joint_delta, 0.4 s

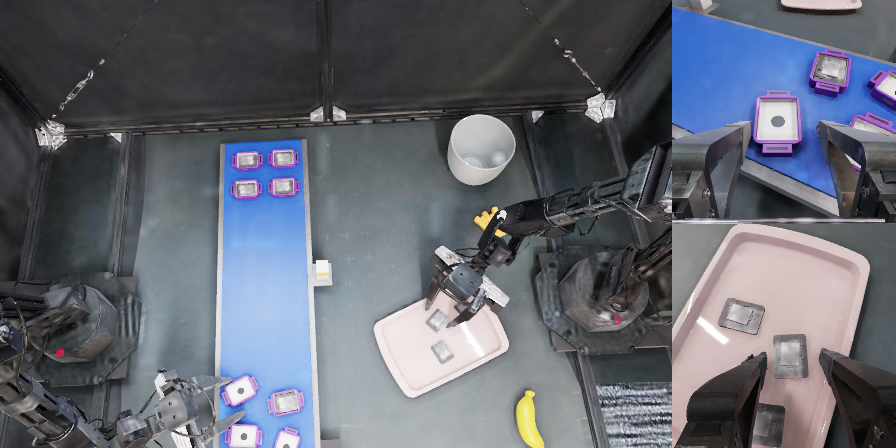R joints -29 4 62 -98 -46 35, -13 -183 17, -52 51 -68, 72 69 -3, 40. L joints -64 14 54 -102 -63 25, -140 193 45, 35 -79 -51, -91 -41 1, 52. Camera -238 21 1019, 39 -2 -92, -6 -100 0

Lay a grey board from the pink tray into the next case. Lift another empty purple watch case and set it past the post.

R496504503502497495482 L507498508501505498476
